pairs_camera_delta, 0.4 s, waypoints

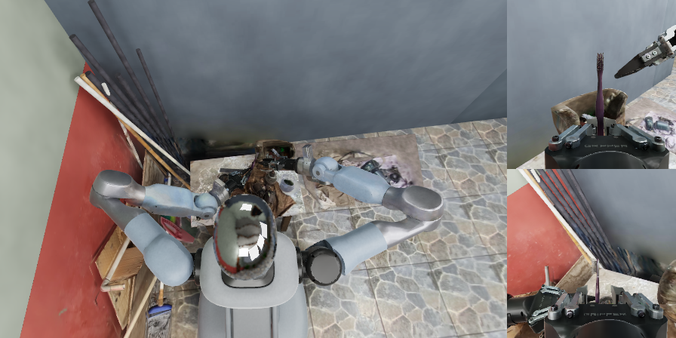R 40 -35 1216, -82 -11 56, 56 -38 74, 34. L -14 2 1264, 61 -50 62, 77 55 -31, 11. Camera 1339, -1 -47 -88

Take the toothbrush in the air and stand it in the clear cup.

R: position x=-26 y=-3 z=+19 grip=-1 | L: position x=-1 y=-1 z=+0 rotation rx=+0.0 ry=-0.3 rz=-0.2 grip=-11
